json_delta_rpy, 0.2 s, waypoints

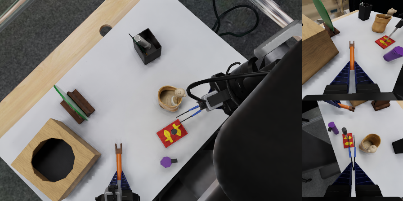R 146 -149 105, 19 50 -85, 94 -35 0, 10. L 199 180 40, 60 -59 -55, -70 -71 -1, 15. Camera 176 60 995, 11 -12 -99, -74 -68 0

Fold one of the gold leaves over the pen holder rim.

{"right": {"position": {"x": -5.0, "y": -0.5, "z": -61.6}, "rotation": {"roll": 0.2, "pitch": 0.0, "yaw": 5.3}, "grip": 0.07}, "left": {"position": {"x": 0.0, "y": -0.1, "z": 0.0}, "grip": 0.00}}
